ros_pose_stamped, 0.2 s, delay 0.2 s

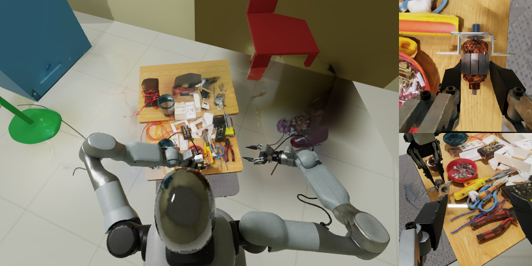R 393 -297 221, 37 81 -47, 91 -42 -1, 62. L 387 -73 40, 9 -58 -81, -99 -17 1, 27. Camera -19 -21 1247, 47 -3 -88, -4 -100 1
right_pose: {position: {x: 0.3931, y: -0.2972, z: 0.2210}, orientation: {x: -0.721, y: -0.462, z: -0.433, w: 0.281}}
right_gripper: {position: 0.0620}
left_pose: {position: {x: 0.3873, y: -0.0735, z: 0.0404}, orientation: {x: 0.727, y: -0.613, z: 0.234, w: 0.202}}
left_gripper: {position: 0.0274}

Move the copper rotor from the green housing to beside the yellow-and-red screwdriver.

right_pose: {position: {x: 0.3931, y: -0.2973, z: 0.2208}, orientation: {x: -0.721, y: -0.462, z: -0.433, w: 0.281}}
right_gripper: {position: 0.0622}
left_pose: {position: {x: 0.3881, y: -0.0739, z: 0.0277}, orientation: {x: 0.727, y: -0.613, z: 0.234, w: 0.202}}
left_gripper: {position: 0.0000}
